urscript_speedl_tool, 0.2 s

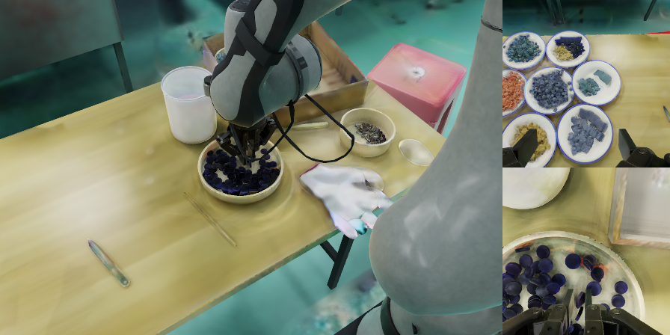R -5 680 605, -1 100 0, 88 1 47, 16. L -516 298 136, -25 87 42, 85 -1 53, 88. Camera 702, 0 76 65, 100 -1 0

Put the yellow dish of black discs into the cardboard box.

speedl(in_tool([-0.001, 0.002, 0.000, 0.00, 0.00, 0.00]), a=5) # right
rq_move(254) # right
speedl(in_tool([0.000, 0.000, 0.000, 0.00, 0.00, 0.00]), a=5) # left
rq_move(0) # left
